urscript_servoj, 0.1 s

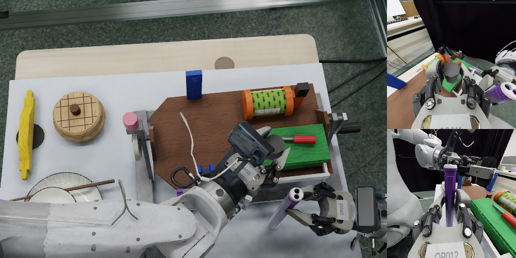R joints 10 -21 -64 -109 -45 -19 -63, 297 -125 209, 18 96 21, 98 -19 0, 23. L joints 18 -59 14 -120 14 42 10, 397 -107 258, 64 -76 -13, -76 -64 0, 40. Camera 129 62 1014, 37 -3 -93, -7 -100 0
servoj([0.1735, -0.3617, -1.1255, -1.9076, -0.7918, -0.3334, -1.1065]) # right
rq_move(208) # right
servoj([0.3172, -1.0378, 0.2416, -2.0867, 0.2410, 0.7265, 0.1749]) # left
rq_move(175) # left

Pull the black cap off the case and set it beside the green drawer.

rq_move(255) # right
servoj([0.4304, -1.1444, 0.2407, -1.9582, 0.2305, 0.8604, 0.2198]) # left
rq_move(255) # left
